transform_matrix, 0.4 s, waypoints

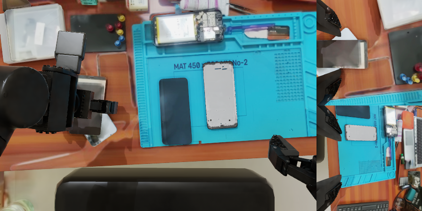R 255 -250 144, 42 0 -91, 0 -100 0, 82. L 316 189 3, 0 1 -100, -11 -99 -1, 82. Camera 298 21 703, 2 0 -100, 0 -100 0
right matrix: 0.910 -0.002 0.415 0.255 -0.002 -1.000 -0.001 -0.250 0.415 0.000 -0.910 0.144; gripper: 0.082
left matrix: 0.993 -0.115 -0.003 0.316 -0.115 -0.993 0.009 0.189 -0.004 -0.009 -1.000 0.003; gripper: 0.082

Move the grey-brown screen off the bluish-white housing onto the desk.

right matrix: 0.910 -0.001 0.415 0.255 -0.001 -1.000 -0.002 -0.250 0.415 0.001 -0.910 0.144
left matrix: 0.993 -0.115 -0.003 0.316 -0.115 -0.993 0.001 0.187 -0.003 -0.001 -1.000 0.001; gripper: 0.076
